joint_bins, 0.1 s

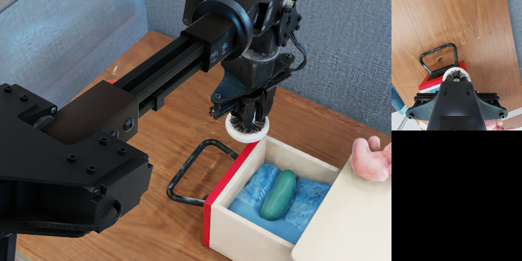R joints 4 24 -14 5 77 -72, 390 30 137, 4 6 -100, 96 -28 2, 12. Camera 28 -172 594, 52 39 -76, 60 -80 0

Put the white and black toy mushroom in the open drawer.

123 124 136 125 126 112 0
